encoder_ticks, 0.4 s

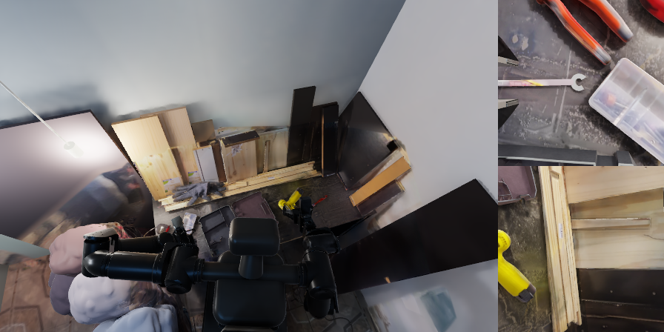R joints 21 -10 -10 -160 -24 83 -4, 359 -221 224, 80 14 -59, 16 -99 -2, 107. L joints 19 94 -39 -140 133 -5 53, 157 308 69, 0 1 -100, 48 -88 -1, 32. Camera -95 18 1393, 50 0 -87, 3 -100 2
2291,1934,1934,227,1770,2995,2000,107,2269,3120,1608,454,3566,1993,2649,32

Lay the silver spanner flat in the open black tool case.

2291,1934,1934,227,1770,2995,2000,107,2272,3113,1607,457,3561,1995,2650,32
